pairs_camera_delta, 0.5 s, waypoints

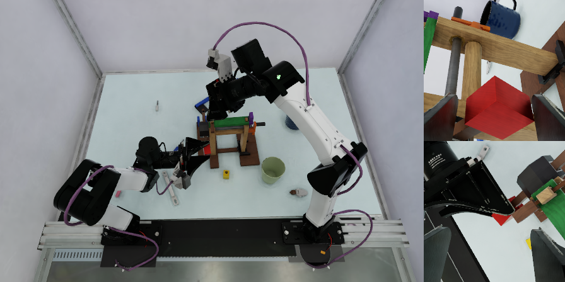R 9 -86 792, -72 17 67, 54 -48 69, 57. L -19 35 909, 100 -5 2, 2 81 59, 54. Camera 961, -3 -50 -87

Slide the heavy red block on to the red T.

R: position x=+0 y=+0 z=+0 grip=+1 | L: position x=-16 y=+10 z=+18 rotation rx=+10.9 ry=-0.4 rz=-1.3 grip=+1
